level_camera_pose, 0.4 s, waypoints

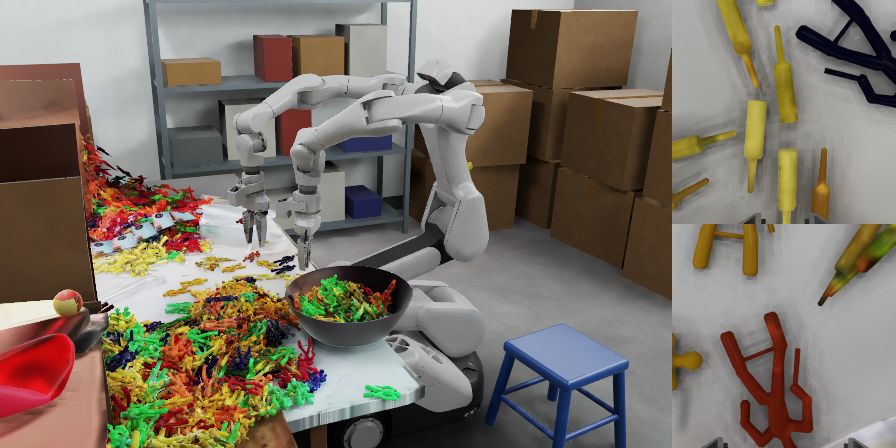R -272 780 1967, 0 100 0, -77 0 64, 50. L -98 782 1773, -5 100 2, 28 0 96, 16. Camera 833, 0 34 94, 100 0 0
R432695742500600500423500564050 L476696693495600502528500596016

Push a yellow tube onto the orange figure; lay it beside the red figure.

R431702738500600500423500564051 L472702694496600502530500595016
